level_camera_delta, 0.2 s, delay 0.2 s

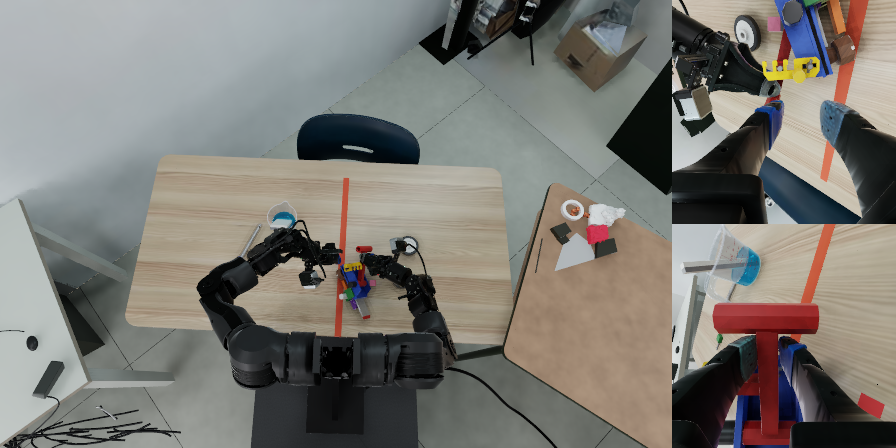R 77 1238 353, -74 40 55, 60 77 24, 13. L -17 1168 321, 59 81 -4, -80 59 11, 26. Camera 1324, -1 94 35, 100 1 0

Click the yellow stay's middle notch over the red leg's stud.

R499500500500499500487 L498498502500499499501
